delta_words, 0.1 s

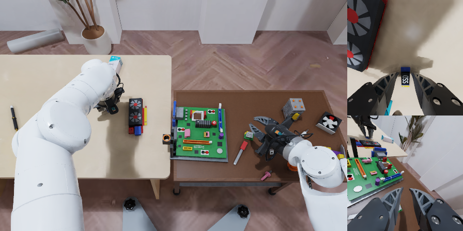R 278 681 378, -39 49 78, 66 -44 61, 22. L -270 795 520, -15 97 21, -83 -1 -56, 37. Camera 814, 0 86 51, 100 0 0

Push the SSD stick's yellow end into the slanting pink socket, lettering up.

R right 0 tipaway 0 close 1 L down 6 away 1 tipaway 0 close 4
